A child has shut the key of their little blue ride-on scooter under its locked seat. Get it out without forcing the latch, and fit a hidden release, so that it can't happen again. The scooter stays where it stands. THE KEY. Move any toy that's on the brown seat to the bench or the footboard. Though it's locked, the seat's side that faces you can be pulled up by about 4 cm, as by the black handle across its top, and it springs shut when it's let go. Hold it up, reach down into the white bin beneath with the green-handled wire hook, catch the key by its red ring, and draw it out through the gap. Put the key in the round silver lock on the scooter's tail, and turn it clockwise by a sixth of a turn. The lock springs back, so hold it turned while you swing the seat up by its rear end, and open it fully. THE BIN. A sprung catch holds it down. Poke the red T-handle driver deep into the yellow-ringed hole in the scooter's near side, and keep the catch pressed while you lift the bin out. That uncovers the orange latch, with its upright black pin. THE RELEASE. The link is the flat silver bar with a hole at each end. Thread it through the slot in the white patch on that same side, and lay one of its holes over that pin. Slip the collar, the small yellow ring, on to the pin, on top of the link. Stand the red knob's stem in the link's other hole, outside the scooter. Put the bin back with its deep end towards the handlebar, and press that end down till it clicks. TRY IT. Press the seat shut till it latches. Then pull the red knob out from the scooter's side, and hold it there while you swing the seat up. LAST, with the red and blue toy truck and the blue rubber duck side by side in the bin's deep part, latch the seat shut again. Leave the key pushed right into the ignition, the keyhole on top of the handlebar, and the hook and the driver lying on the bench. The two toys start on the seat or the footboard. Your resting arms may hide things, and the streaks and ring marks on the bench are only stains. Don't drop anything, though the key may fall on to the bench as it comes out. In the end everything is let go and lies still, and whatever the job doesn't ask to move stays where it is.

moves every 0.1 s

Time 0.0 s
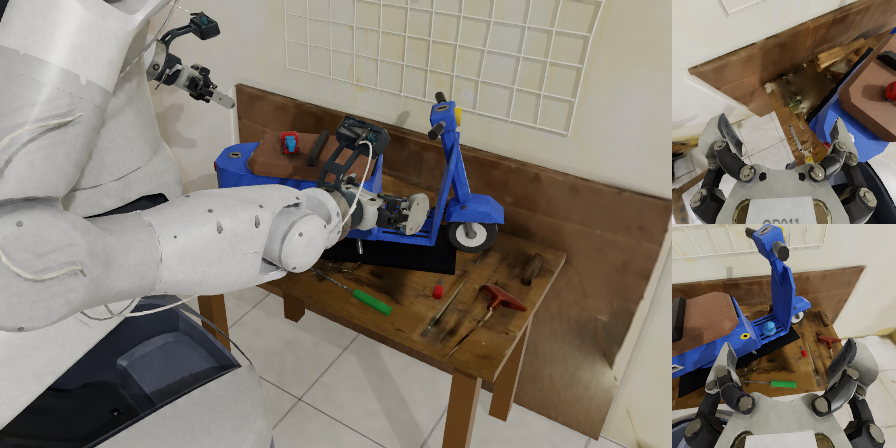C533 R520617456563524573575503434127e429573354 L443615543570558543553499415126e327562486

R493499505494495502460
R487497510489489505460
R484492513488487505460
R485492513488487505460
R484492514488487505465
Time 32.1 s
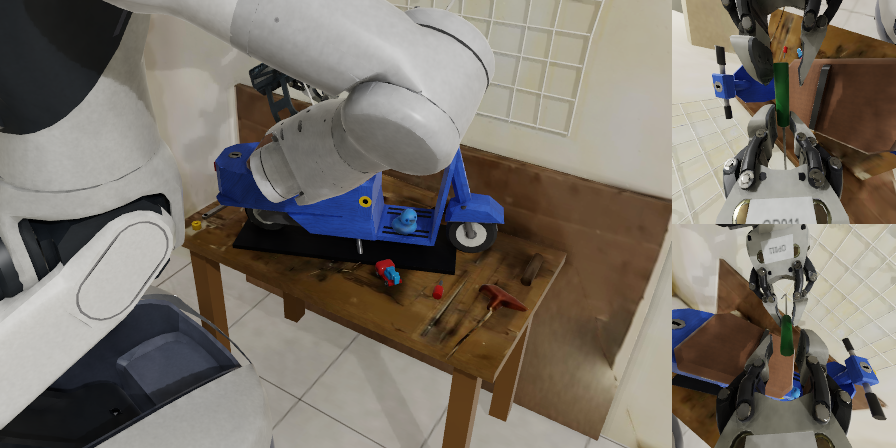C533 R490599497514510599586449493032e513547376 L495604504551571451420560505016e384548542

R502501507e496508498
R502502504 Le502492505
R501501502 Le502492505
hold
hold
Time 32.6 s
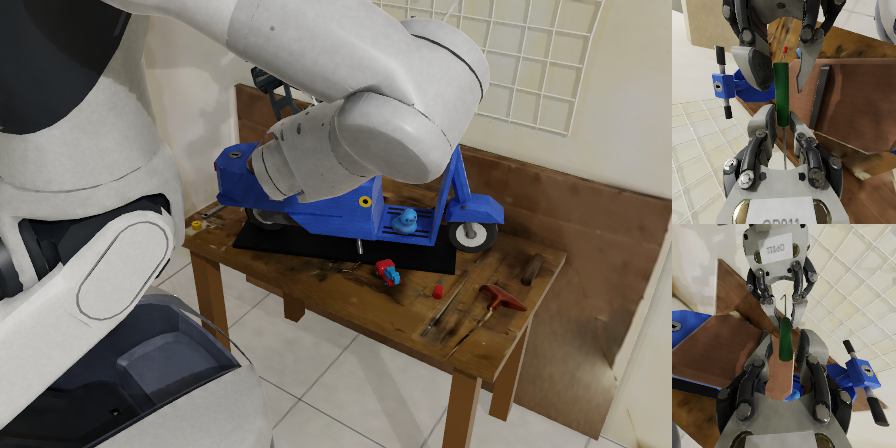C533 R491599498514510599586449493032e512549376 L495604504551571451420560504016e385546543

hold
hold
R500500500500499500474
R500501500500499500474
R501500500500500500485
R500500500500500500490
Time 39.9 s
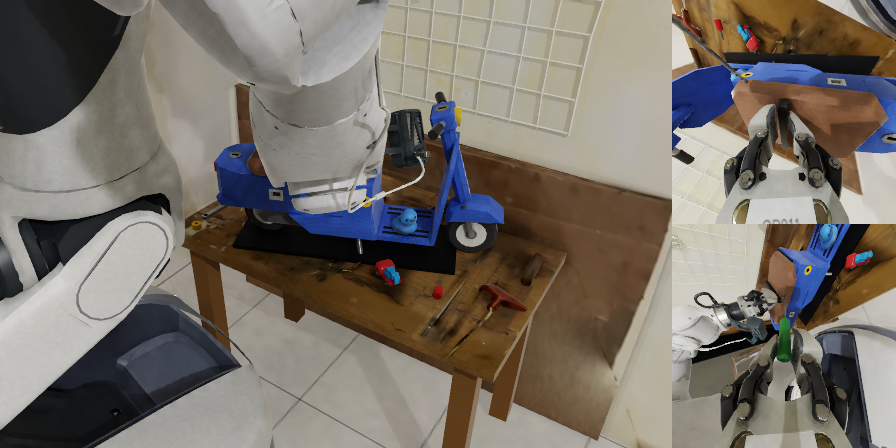C533 R495599442502551586516585449017e488510331 L487624493529596494407530520014e414526540

L502498499500500499487
L502495501495500500490
L502491502491500501490
L503488504490499502490
L503488504490499502490
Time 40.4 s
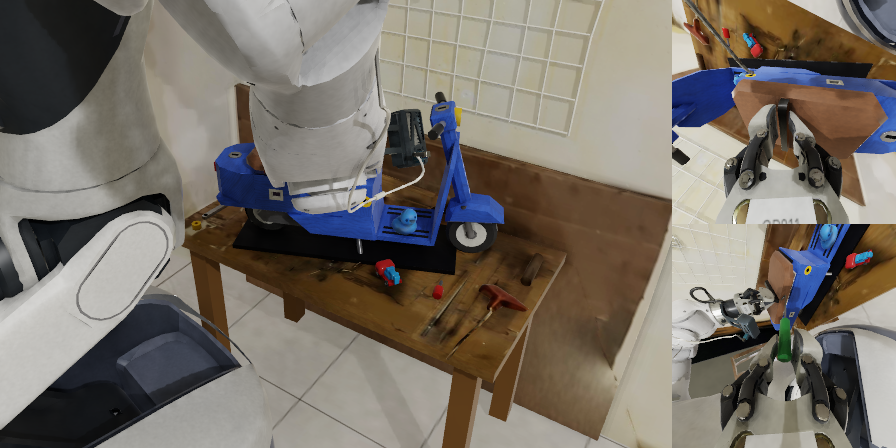C533 R495599442502551586516585449017e488510331 L487622493527595484406529518014e412525542

R501502503499500500490 L503489504490499501490
R501503506 L503491504492499501490e499487504
R501502508499500500490 L503492504494500501490e501486503
R502501505 L502494503
R501500506 L502495503497499500490
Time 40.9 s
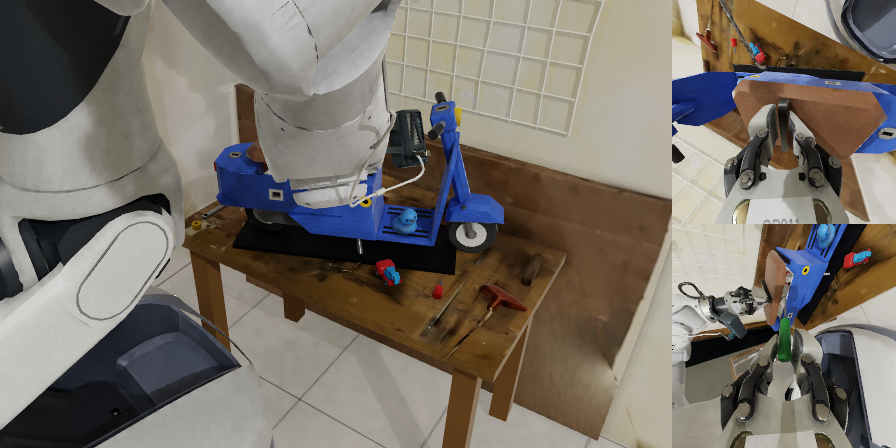C533 R496600443502553585516583447017e489512332 L487619495524593472405529514014e411521544

R501502507499500499490 L503493504495499500490
R502502507 L503492504494499500490
R502501507 L503493504495499500490e502490501
R501500504 L502495503e503490500
R501500502 L502497502
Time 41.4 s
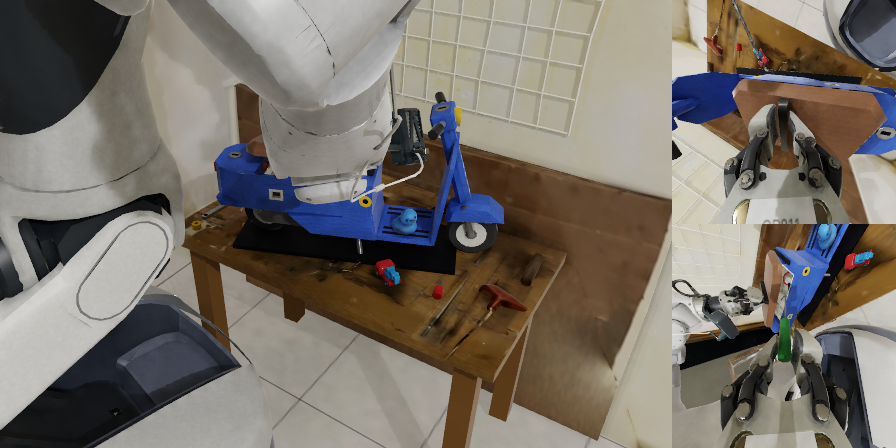C533 R496601446502554584516583446017e491514333 L487617495523591465405529511014e410518545

L502498501
L502497501
L502497502
L502497501
L502497501
L502497501
L502498502
L502498502
L502498501
L502498501
L502498501
R508502504498499500490 L502498501
R516503509498498500490 L502498501
R520502513499498499490 L502498501
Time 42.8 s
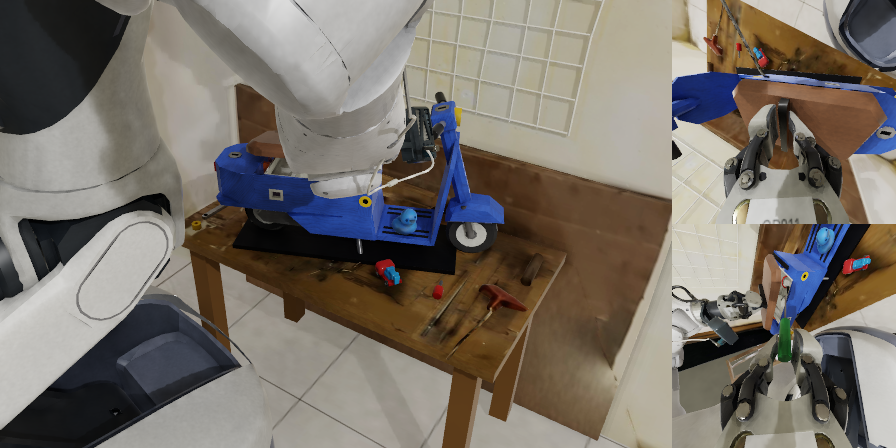C533 R500602448501556583517582445017e493516334 L487617495523591465405529511014e411518545

R519503512498498499490 L502498501
R512505515497498499490 L502498501
R507506518497499499490 L501498501
R502506520497500500490
R501507521496500500490
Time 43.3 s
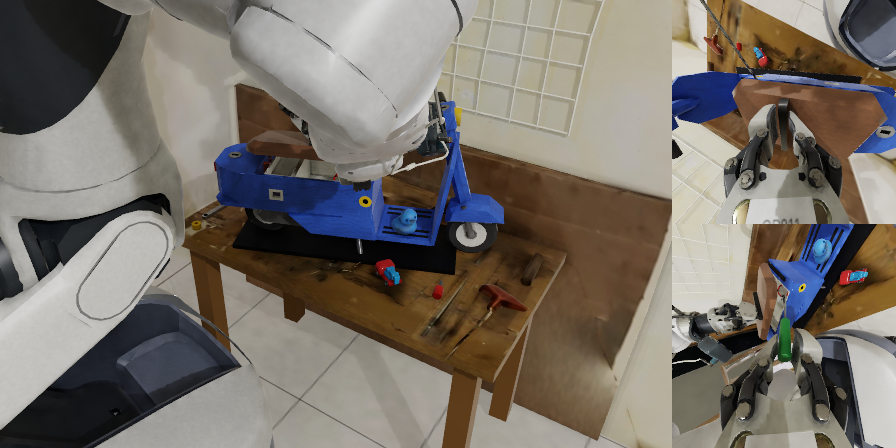C533 R504606456500561579518578440017e498523339 L487616496523591465405529511014e410518545

R499508521496499500490
R500507522497500499490
R500508520497500499490
R499508520497499500490
R500509515500500500490
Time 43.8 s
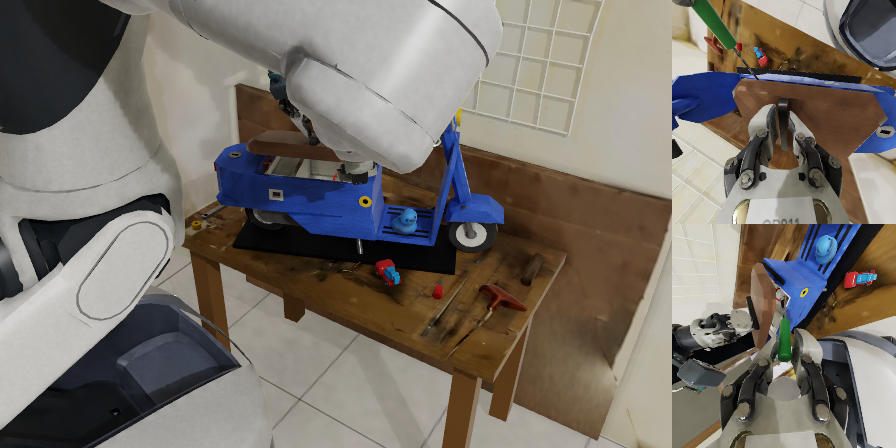C533 R504611466500566575519574435017e504531347 L487616496524591465405529511014e410518545

R500508511503500500490
R498512506503500501490
R498513506504500501490
R498510502
R498509501502500500490
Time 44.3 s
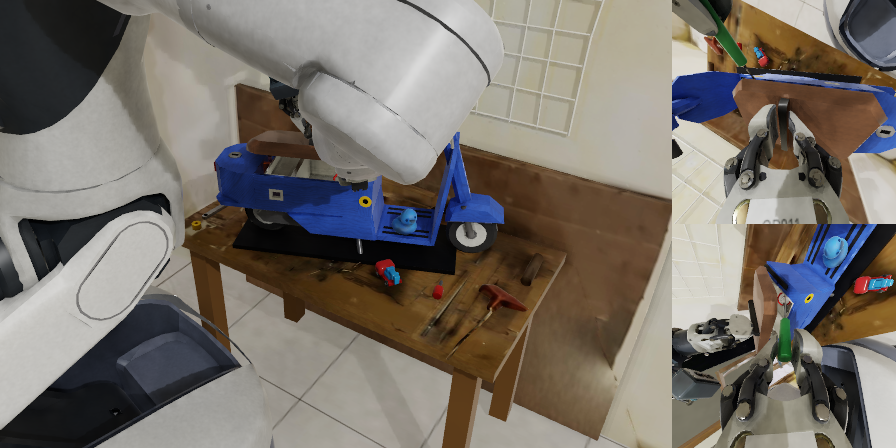C533 R504615470501561579519578440017e506535351 L487616496524591465405529511014e410518545

R498508504504500500490
R497509503503500501490
R498507500
R499506501502500500490
R498506502503500500490
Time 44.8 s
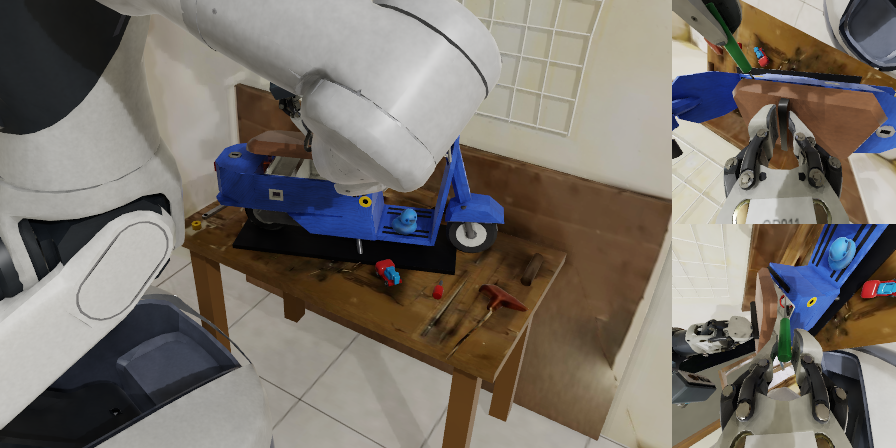C533 R504617472501556583519581445017e506538353 L487616496524591465405529511014e410518545

R497508502503500501490
R498507502503499501490
R499506500
R498503499
R497501499
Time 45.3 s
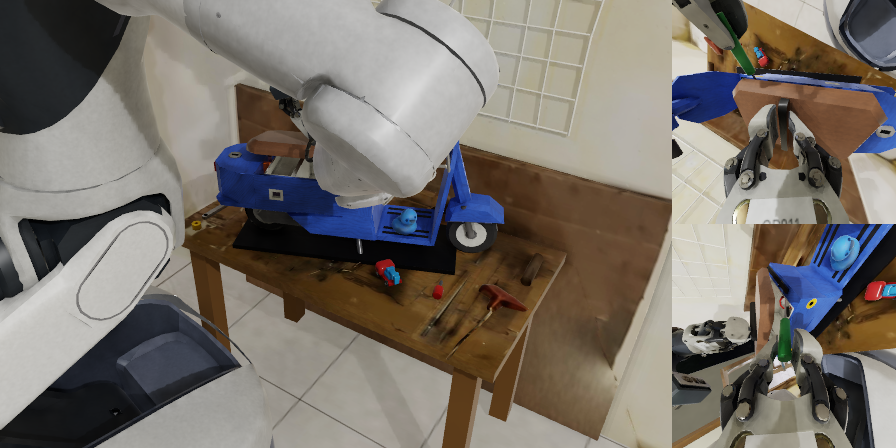C533 R504619473500554584519583447017e506539354 L487616496524591465405529511014e410518545

R498501499
R498501499
R497501499
R497501499
R498501499
R498501499
R498501499
R498501499
R498501499
R498501499
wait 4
R500500500500505507490
R499500500500509514490
R499499501500510515490
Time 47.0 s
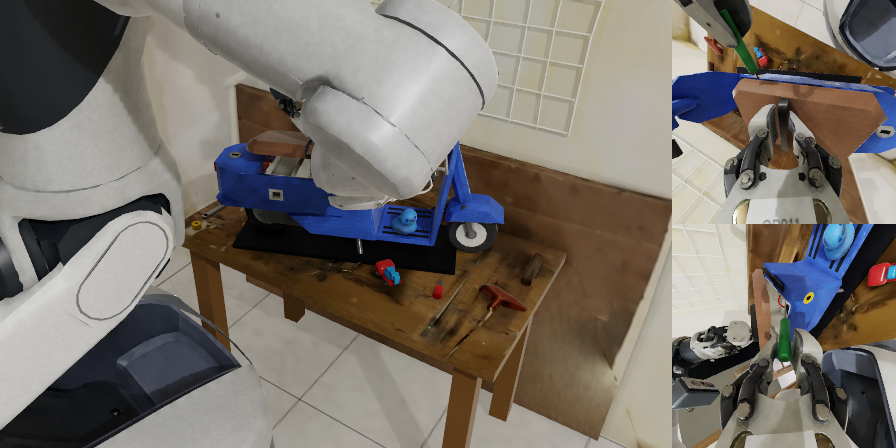C533 R503620472500554584503584446017e506540354 L487616496524591465405529511014e410518545

R500498501500510515490
R500498501500509516490 Le505494498
R500498501500509516490 Le506493498
R501499501500510515490
R501499500500510515490
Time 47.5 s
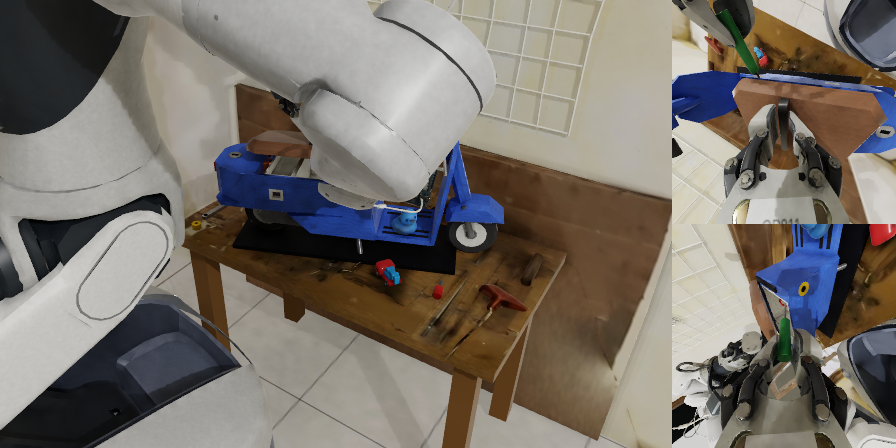C533 R503620472499554584468579448017e506540353 L487616496524591465405529510014e411516545

R500499500500510516490
R500498501500510516490
R500498501500509515490
R500498501500509515490
R500499500500510516490
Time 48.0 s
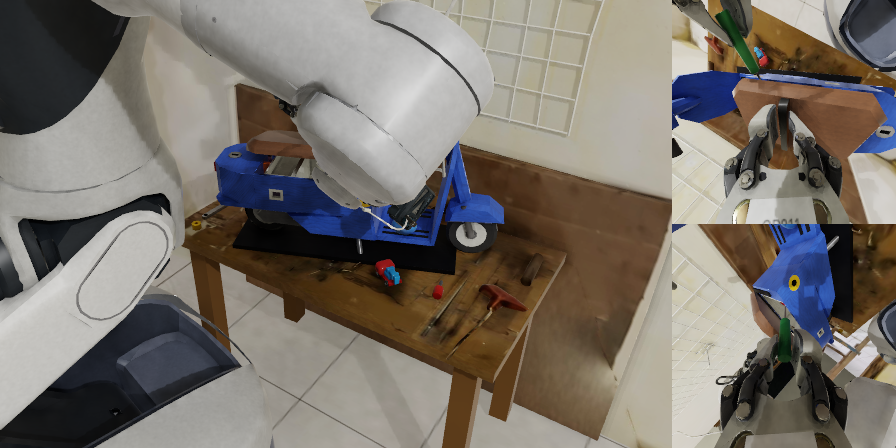C533 R503620472498554584437564457017e505540353 L487616496524591465405529510014e411516545

R500499500500510516490 Le505494497
R500499499501509514490 Le505494497
R500498499501508513490
R500499493504504508490
R500497489508501502490e493499490
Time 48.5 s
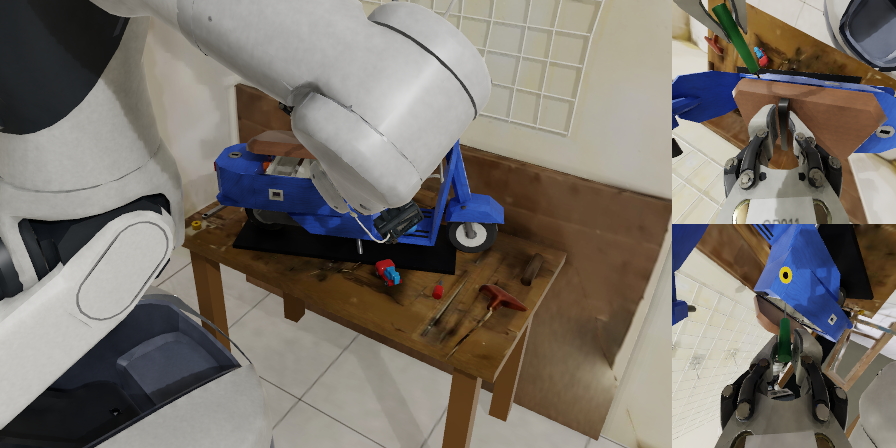C533 R502619471497549587420551468017e504540352 L487616496524591465405529511014e412514544

R499501483506501500490e492497488
R497500483505501500490
R497498484505500500490
R497498483505500500490
R497500482505500500490
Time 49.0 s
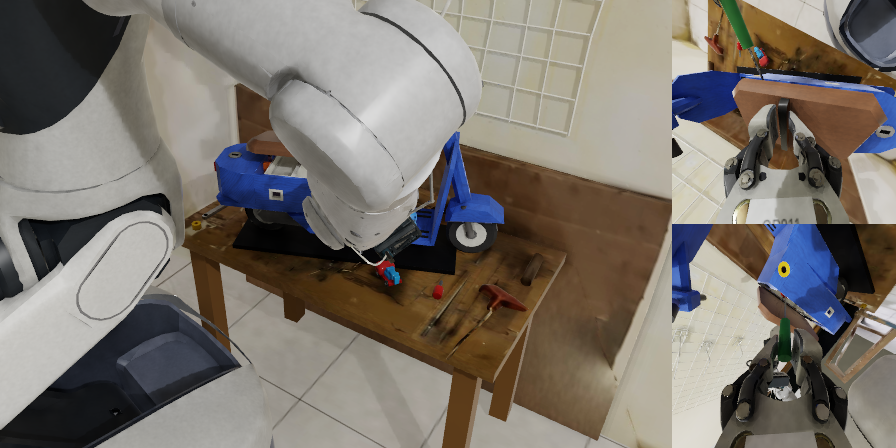C533 R500618463498539592420554475017e502538347 L487616496524591465405529511014e412514544

R497502482505500500490
R498503483505500500490
R498504483505500501490
R498505482505500501490
R499505482505501500490 Le504496498
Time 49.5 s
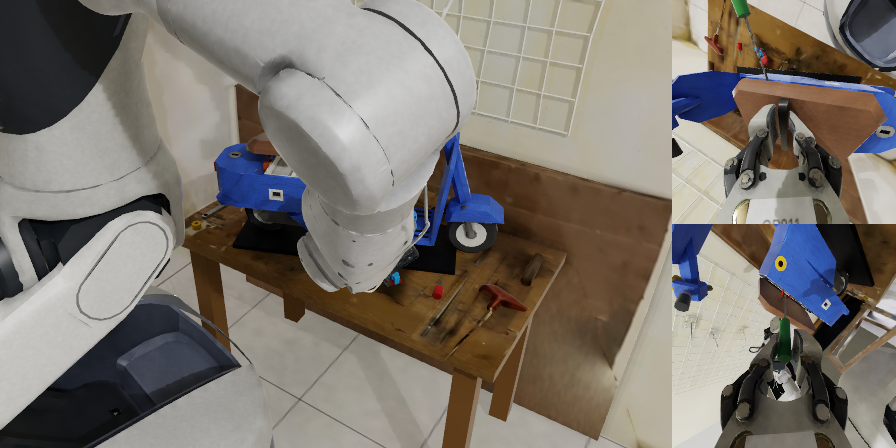C533 R499618455497528596420557481017e500537345 L487616496524591465405529511014e412514544

R499505483504501500490 Le505495497
R498505484503500500490
R499504485503500500490
R499504485502500500490
R499504485502500500490
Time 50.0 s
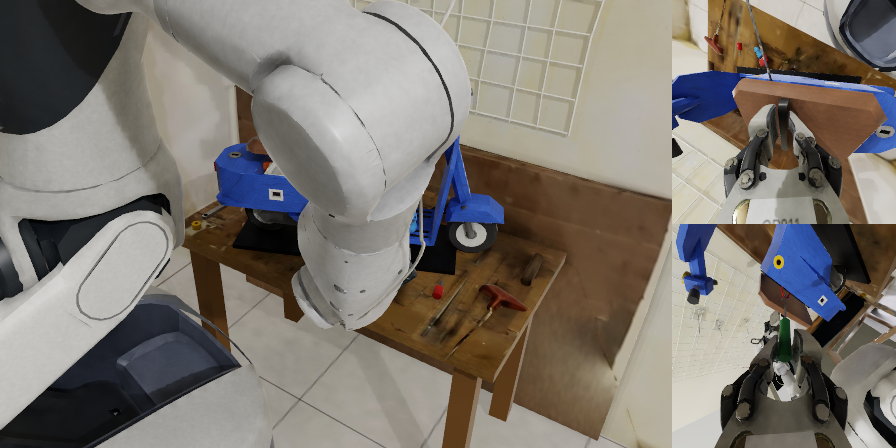C533 R498619447497522598420558485017e499537344 L487616496524591465405529511014e413513544

R499503485503500501490
R499502485
R499501485
R499498486
R499496486
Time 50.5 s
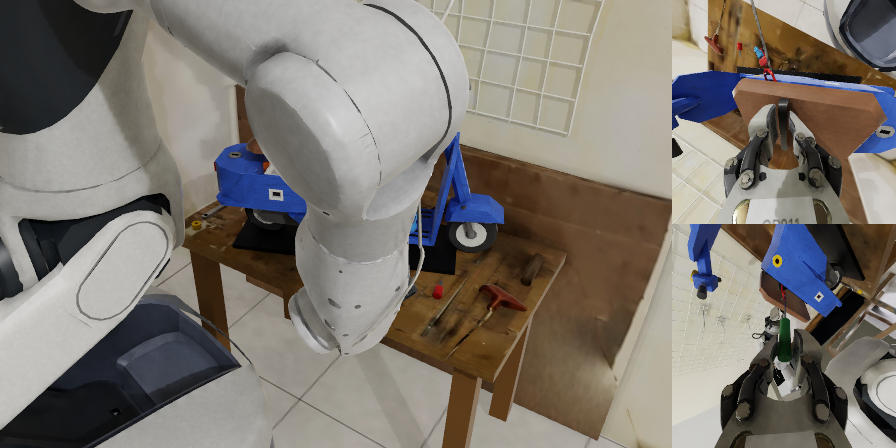C533 R497619440497520598420558486017e499535343 L487616496524591465405529511014e413513544

R498493488
R498492489498501500490
R498491490
R498489490498500500490
R498487492
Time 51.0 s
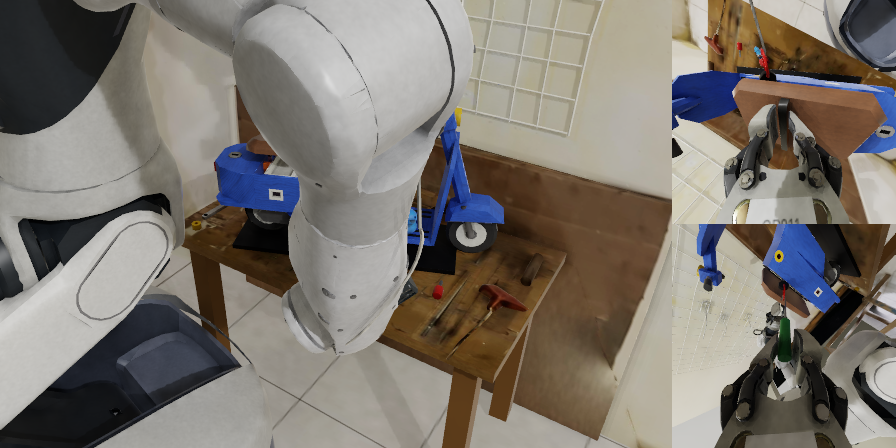C533 R496615435498523597420558485017e498528340 L487616496524591465405529511014e413513544

R498486493498500500490
R498485495497500500490
R498484496
R499483498498500500490
R501483498
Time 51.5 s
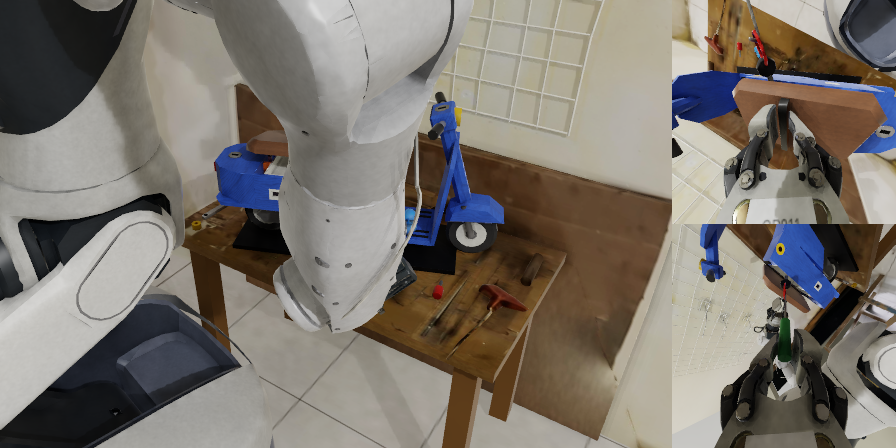C533 R495608432498527596420557482017e496518337 L487616496524591465405529511014e413513544

R503481501499497497490
R504481503499495495490
R507480505499494494490 L500506497506501499490
R508481506500494494490 L500510495512501498490
R509480508501494492490 L499512494513500497490
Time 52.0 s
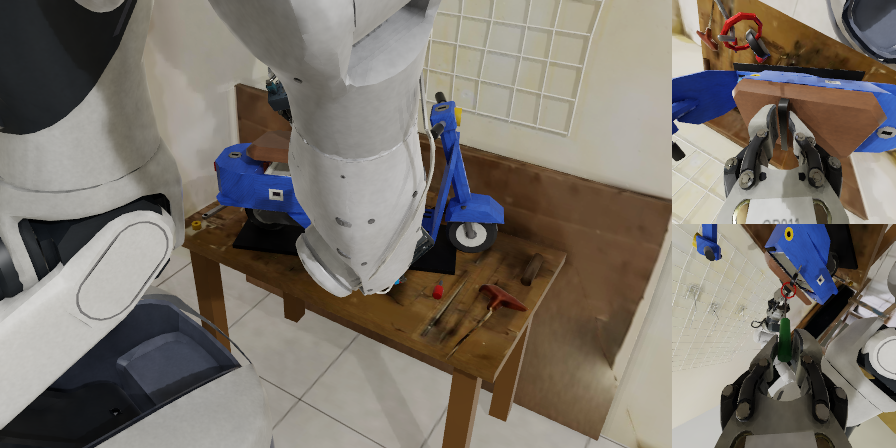C533 R497599433491530595427563473017e494510335 L487619495525594475405529514014e415513542

R508479509501494492490e500486502 L499512495513500497490
R508480509501494492490e501487502 L500512495512501498490
R504485507501495493490 L500511496510501498490
R504488506501496495490 L500509497508500498490
R503492504501498497490 L500506498505500498490
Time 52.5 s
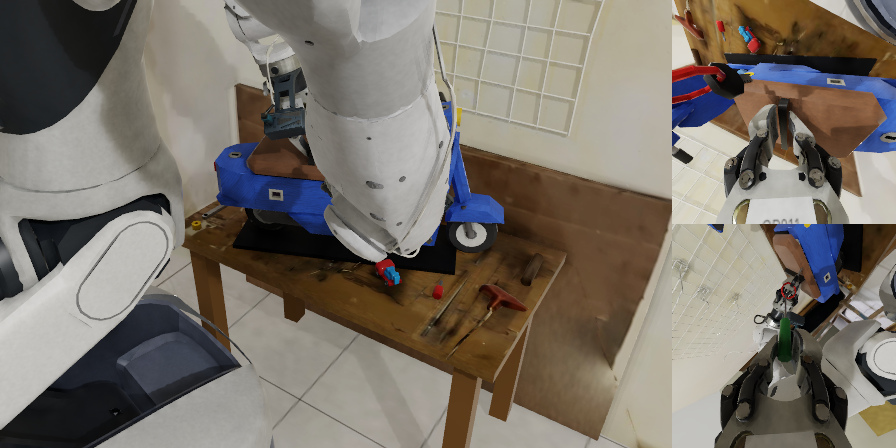C533 R500592436486530594437571468017e493506336 L487623493529596492406530519014e420515538

R503492504501498497490 L500503499
R502493504501498497490
R503492505501498497490
R503492504501498497490
R503492504501498497490
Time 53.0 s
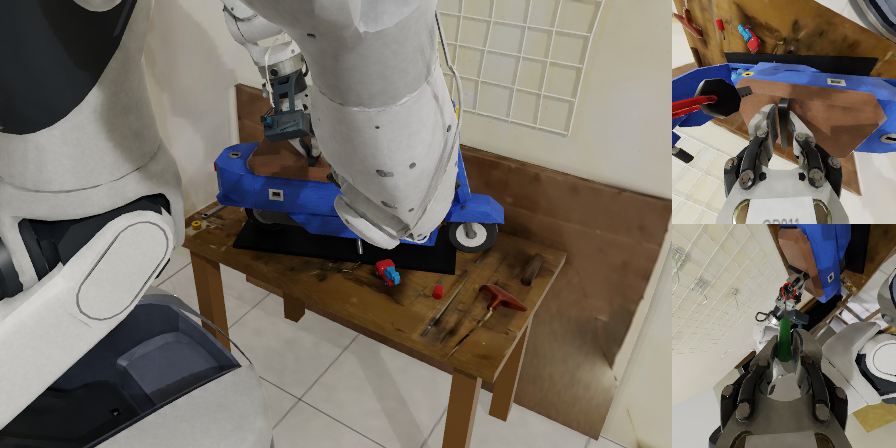C533 R501589438484530594442574467017e493505335 L487623493529595493406530519014e420516538

R503492504500498497490
R502494503
R501497502
hold
hold
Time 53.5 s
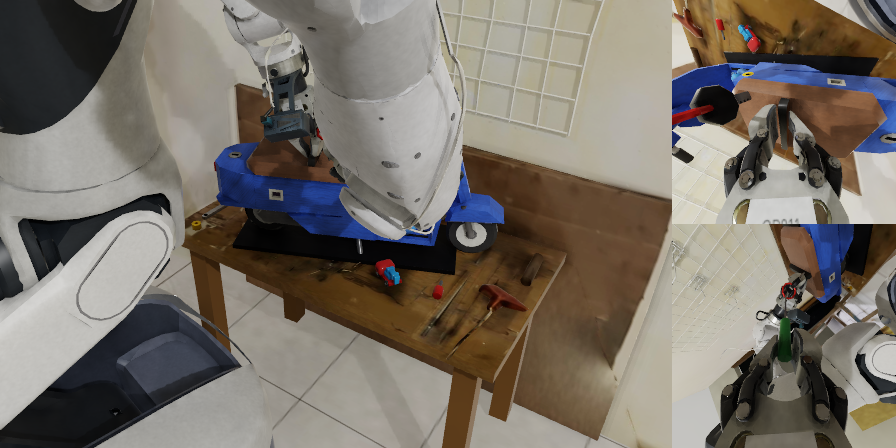C533 R501588438484530594444575466017e493504335 L487623493529595493406530519014e420516538

hold
hold
hold
hold
hold
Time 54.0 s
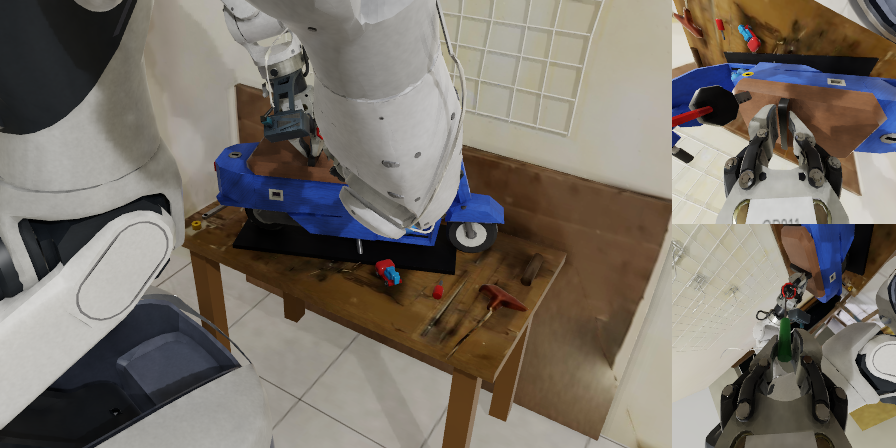C533 R501587439484530594444575466017e493504335 L487623493529595493406530519014e420516538

hold
hold
hold
hold
hold
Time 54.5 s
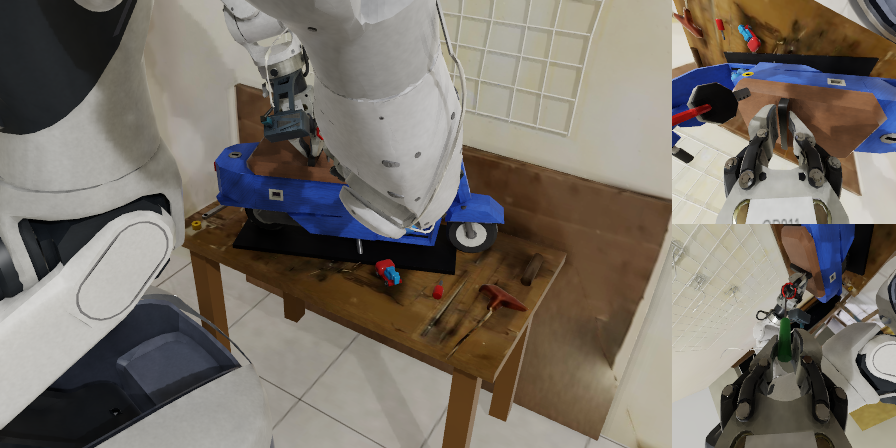C533 R501587439484530594444575466017e493504335 L487623493529595493406530519014e420516538

hold
hold
hold
hold
hold
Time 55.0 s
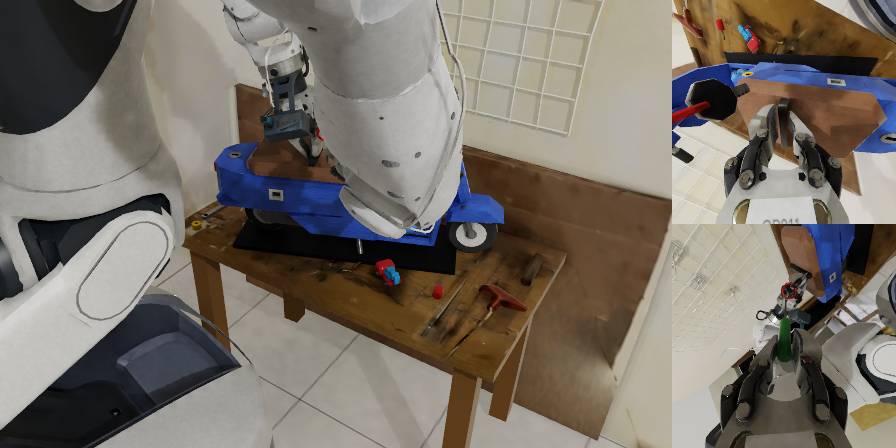C533 R501587439484530594444575466017e493504335 L487623493529595493406530519014e420516538

hold
hold
hold
hold
hold
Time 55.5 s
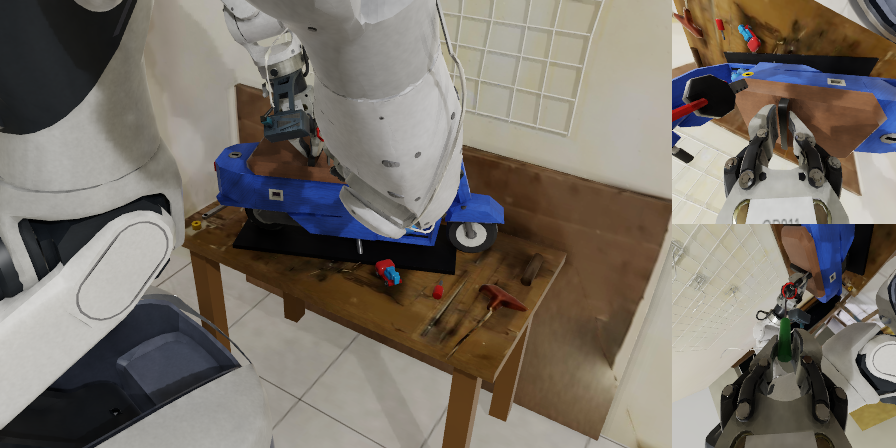C533 R501587439484530594444575466017e493504335 L487623493529595493406530519014e420516538

hold
hold
hold
hold
hold
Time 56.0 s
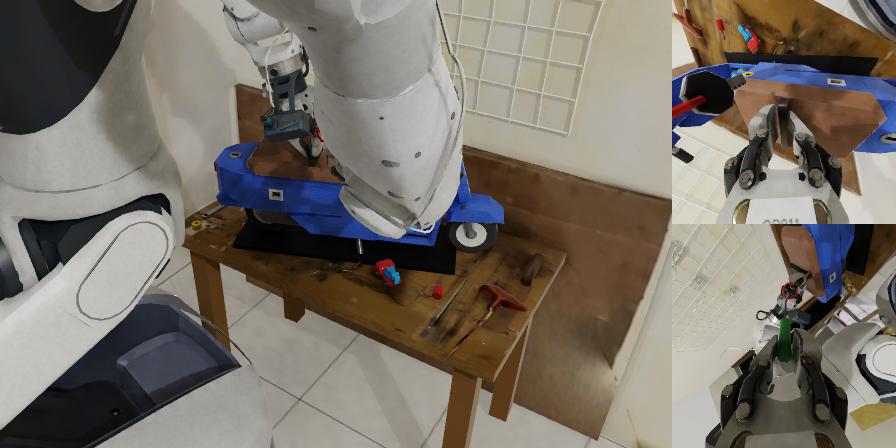C533 R501587439484530594444575466017e493504335 L487623493529595493406530519014e420516538

hold
hold
hold
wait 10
L501501500500501500514
L501501500500501500514
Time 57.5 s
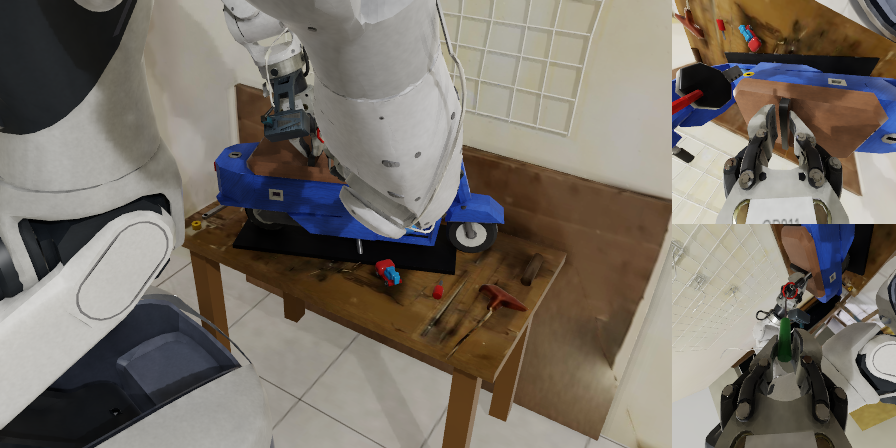C533 R501587439484530594444575466017e493504335 L488623493530595492407531519021e420515538

L500502500500501500511
L495505500
L494505500
L494505500
L494505500
L490493501
L486480502
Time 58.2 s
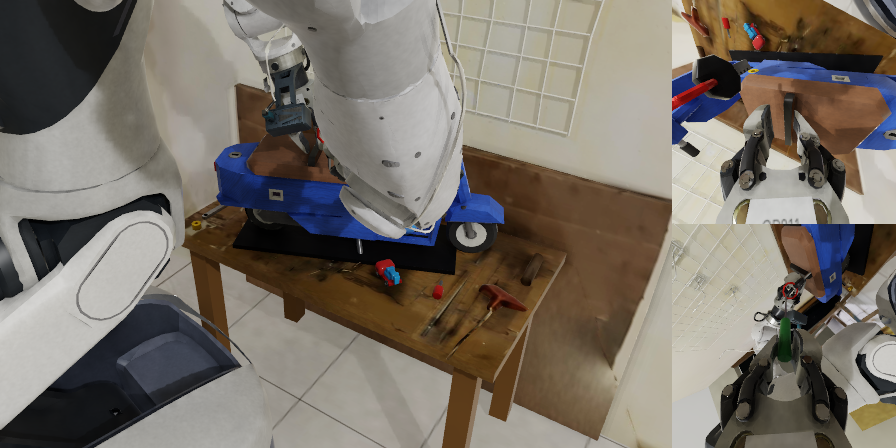C533 R501587439484530594444575466017e493504335 L488619494531595493407532519028e418513540

L479479506
L473484509
R497499507 L466491514
R493498514 L463494516
R490496518500500500490 L463496517e468496517
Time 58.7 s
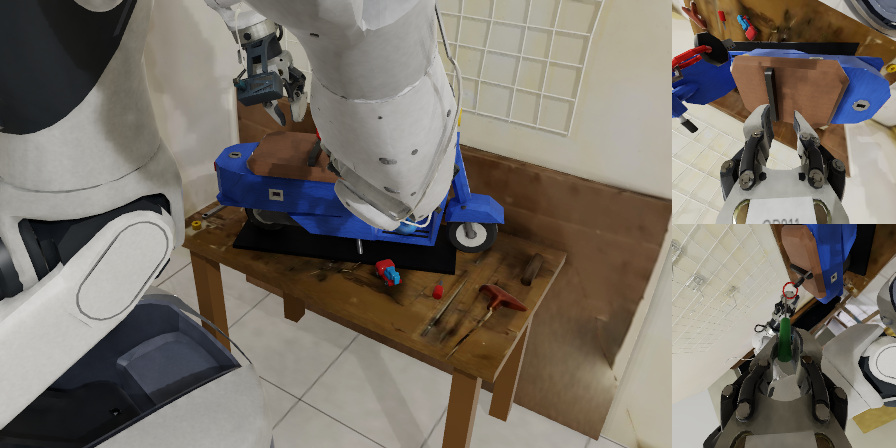C533 R500587442484531594444575466017e493505335 L476610501532595493407532520028e406505548

R489497518 L464495517499501501500e463497517
R489497518499500500490 L465494516497501500500
R490497517 L466495515497501500500
R490495519500501500490 L468493517495502496500
R489496520 L468492518493503493500
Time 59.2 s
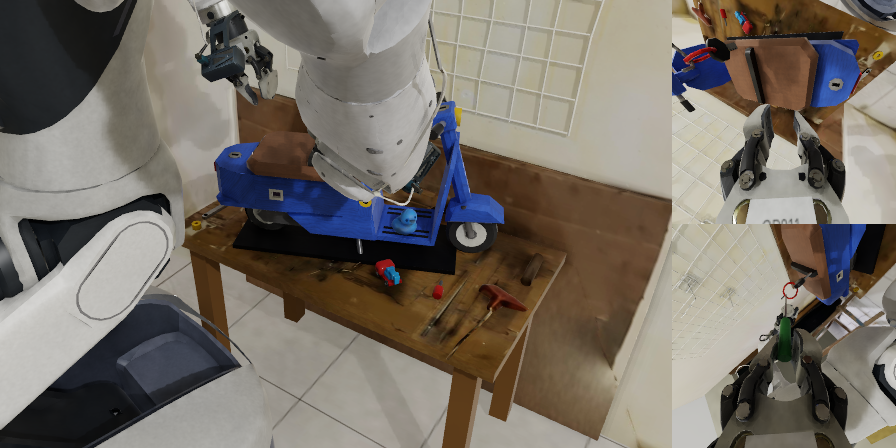C533 R496586451486533593443575465017e494508336 L464604511539591486411541520028e385502555

R489496517500500500490 L469494518493502495500
R490497517 L470494517492502495500
R490496519499500500490 L470492519492502493500e439502496
R490496518 L471494518493502494500e445504493
R488495520500501500490 L478498510494501497500
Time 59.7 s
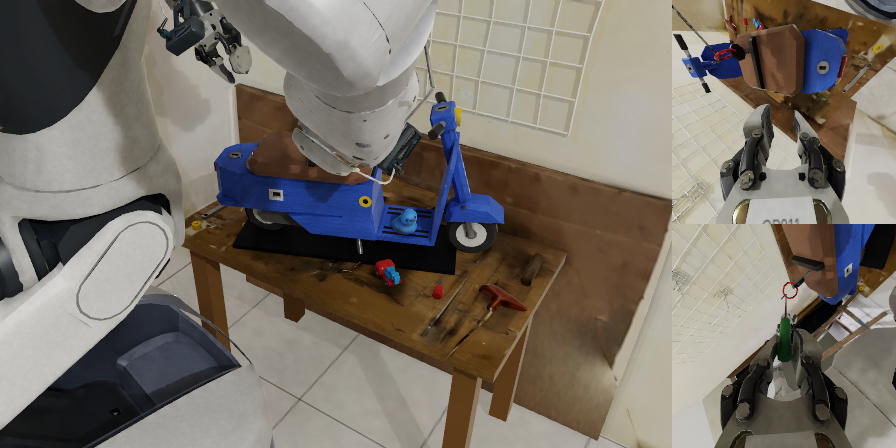C533 R491585459488536593443574464017e496515337 L453598520551582473420557519028e358501555

R487496524 L484501506496500500500
R486498523500500500490 L490503503
R489501518 L493505500
R491506511501500501490 L494505497
R494511505502500501490 L494505497
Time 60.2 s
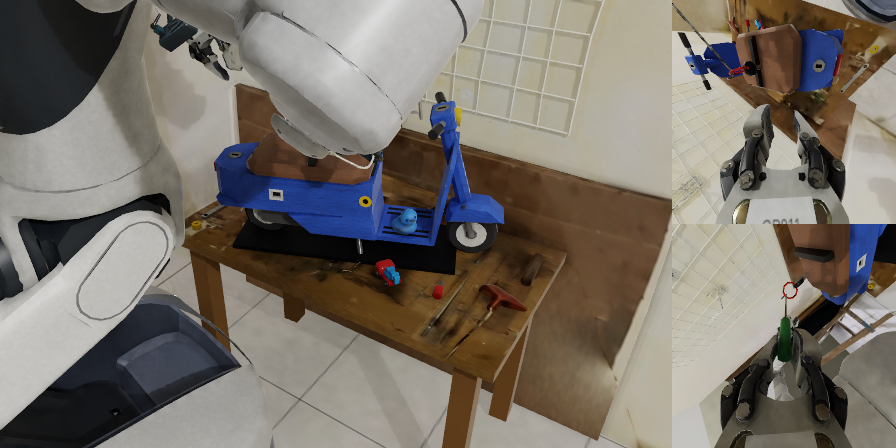C533 R486586468488535593443574465017e499524340 L451598522552581472420558518028e354501554

R496517500502501501490 L495504498
R495518499 L495504498
R492518500501500501490 L496504498
R490518501 L496504498
R488519501501500501490 L496504498
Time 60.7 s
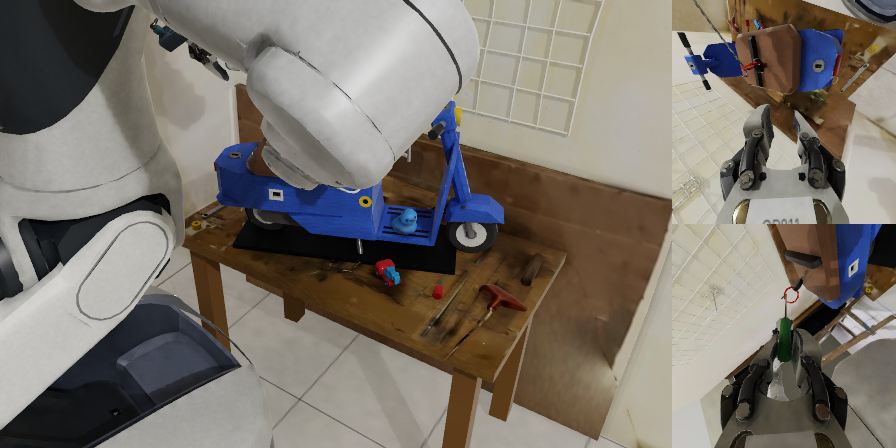C533 R483594469489532594443575468017e499531342 L450598522552581472420558518028e354501554

R488518500 L496503498
R488518500501500501490 L496503498
R488518501 L496504498
R488517501501500501490 L496504498
R488515501 L496504498
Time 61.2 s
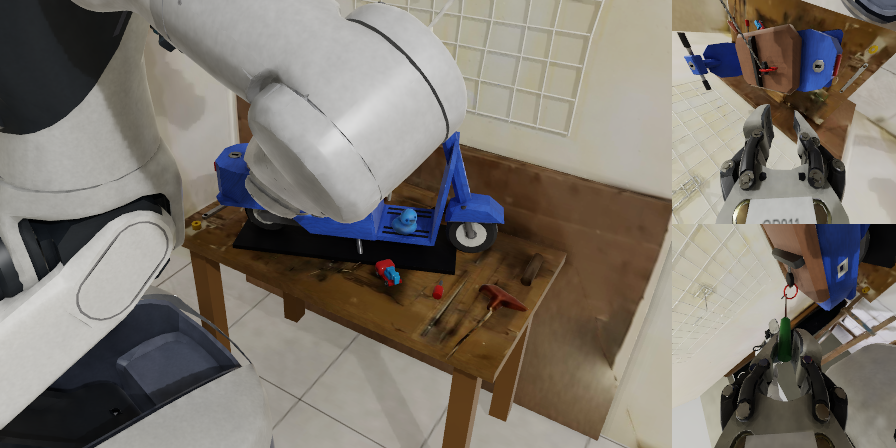C533 R477602469489529595443576470017e499539344 L450598522552581472420558518028e354501554

R488514500501500501490 L496503498
R488513500 L496503498
R488513500501500501490 L497503498
R489511501 L497503498
R492509500 L497502498
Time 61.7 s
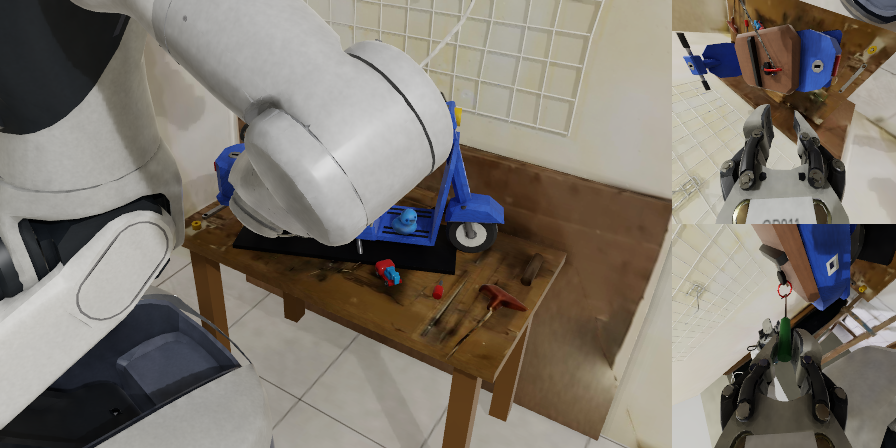C533 R472607470489527595442576471017e497545346 L450598522552581472420557518028e354501554

R494507501 L497502498
R495507501501500501490e494509500 L497503498
R495507501e494509500 L497503498
R499506502 L497502498
R502504504 L497502498
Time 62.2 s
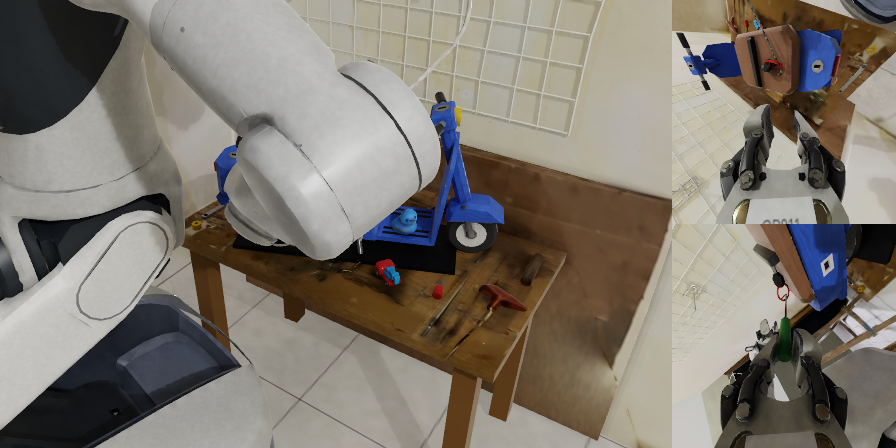C533 R471609471488527596442576472017e496548347 L450598522552581472420557518028e354501554

R503503505 L497502498
R502502503 L497502498
L497502498
L498502498
L499501498
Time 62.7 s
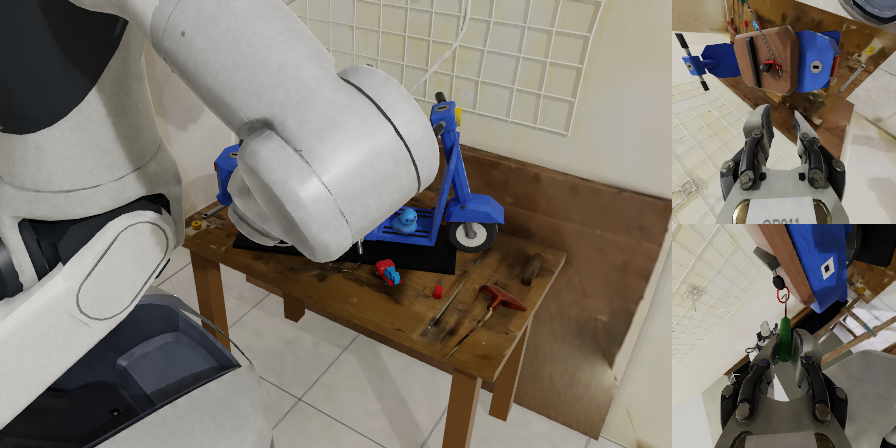C533 R472610472488527596442576472017e496549347 L450598522551581472420557517028e354501554

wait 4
R502501498502498492490
R505503497504496485490
R507506495504496483490
R508505495504495483490
R507505495503496484490
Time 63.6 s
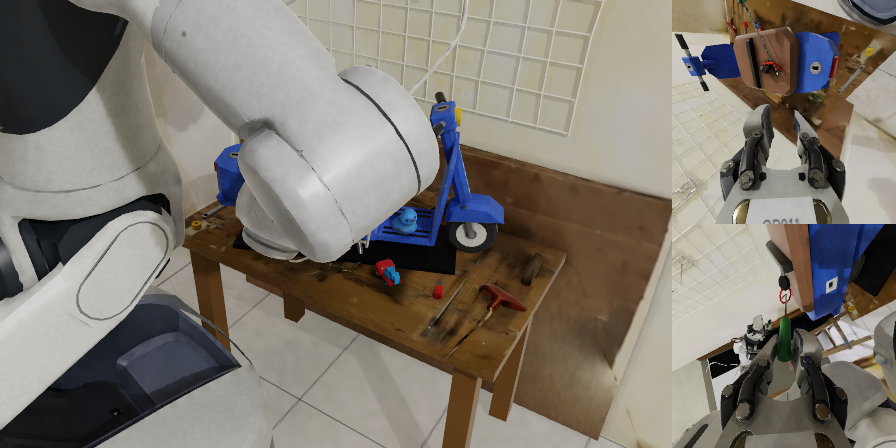C533 R474611470487522597467591475017e496549347 L449598521551581471419557517028e354501554

R507505495503496484490
R504503495502498491490
R503502495
R500501490
R499501486
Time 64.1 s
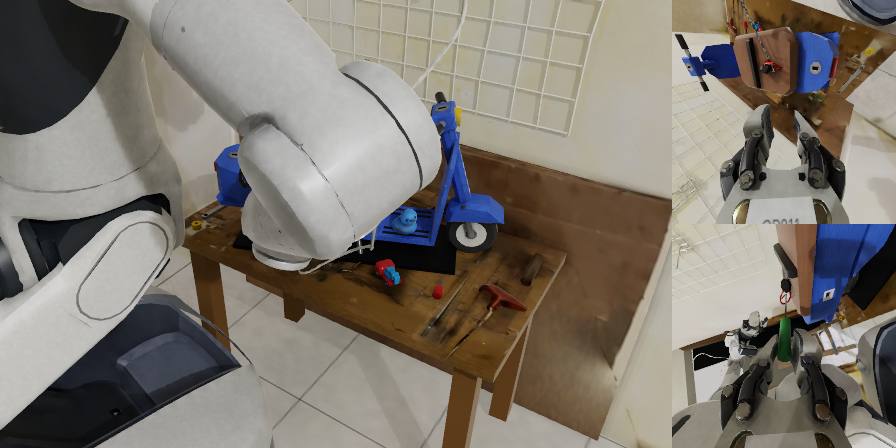C533 R476611467488521597478595477017e496547346 L449598521551581471419557517028e354501554

R498500485
R498499485
R498499486
R498500488
R498500490
